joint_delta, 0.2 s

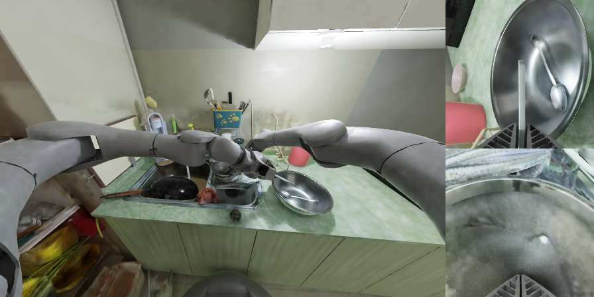R joints 41 -13 -128 -46 92 -22 29, 721 4 -11, 33 48 -81, 83 -55 1, 0. L joints -38 42 96 -132 -6 30 -27, 465 -202 184, 33 -73 -60, -41 46 -79, 6. Base. Camera 42 27 554, 87 -1 -49, -1 -100 0

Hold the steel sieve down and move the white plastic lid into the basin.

L472394580572489501576494
